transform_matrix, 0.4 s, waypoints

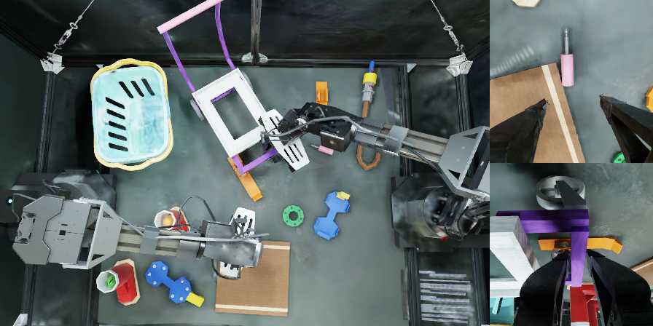R 139 -39 79, -19 28 -94, -85 -52 1, 14. L -68 47 63, 6 23 -97, 97 -25 0, 52. Camera 3 7 866, 15 2 -99, 1 -100 -1
right matrix: 0.488 -0.852 -0.188 0.139 -0.805 -0.523 0.279 -0.039 -0.336 0.015 -0.942 0.079; gripper: 0.014
left matrix: 0.247 0.967 0.057 -0.068 0.940 -0.254 0.228 0.047 0.234 -0.003 -0.972 0.063; gripper: 0.052

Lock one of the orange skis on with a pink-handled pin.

right matrix: 0.486 -0.853 -0.190 0.139 -0.806 -0.521 0.281 -0.038 -0.339 0.017 -0.941 0.079; gripper: 0.000
left matrix: 0.252 0.966 0.054 -0.071 0.938 -0.257 0.231 0.049 0.237 -0.008 -0.971 0.066; gripper: 0.053
